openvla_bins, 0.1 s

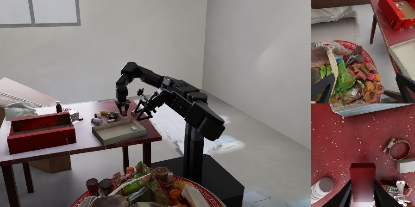R -232 68 1978, 2 94 35, -93 15 -35, 33. L -93 60 1429, -78 63 6, -19 -33 92, 99. Base. Camera 803, 0 -94 -34

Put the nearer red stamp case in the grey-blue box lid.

128 128 128 128 128 128 0 128 128 128 128 128 128 253 128 128 128
